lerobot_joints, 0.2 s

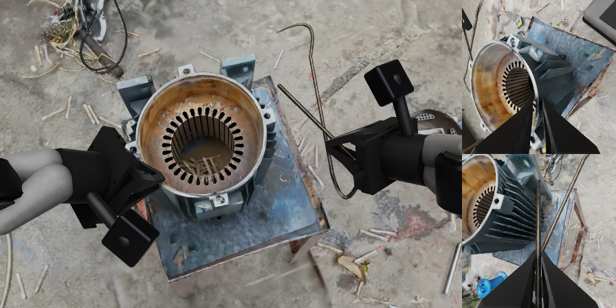R joints -20 39 -23 -105 65 57 0, 505 -112 195, 39 54 -75, 42 -83 -38, 8. L joints -38 53 -47 -88 -22 -38 -44, 466 133 207, 11 -59 -80, -59 60 -53, 13. Camera 351 51 713, 28 -4 -96, -5 -100 2
{"right_j1.pos": -19.6, "right_j2.pos": 39.5, "right_j3.pos": -23.4, "right_j4.pos": -105.2, "right_j5.pos": 64.9, "right_j6.pos": 57.1, "right_j7.pos": 0.3, "right_grip.pos": 9, "left_j1.pos": -38.2, "left_j2.pos": 52.8, "left_j3.pos": -47.1, "left_j4.pos": -88.1, "left_j5.pos": -21.9, "left_j6.pos": -38.0, "left_j7.pos": -44.3, "left_grip.pos": 14}

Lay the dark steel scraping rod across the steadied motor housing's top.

{"right_j1.pos": -24.9, "right_j2.pos": 36.8, "right_j3.pos": -23.7, "right_j4.pos": -107.6, "right_j5.pos": 70.5, "right_j6.pos": 63.9, "right_j7.pos": 6.1, "right_grip.pos": 0, "left_j1.pos": -38.0, "left_j2.pos": 53.0, "left_j3.pos": -47.4, "left_j4.pos": -88.7, "left_j5.pos": -22.0, "left_j6.pos": -37.1, "left_j7.pos": -43.9, "left_grip.pos": 0}
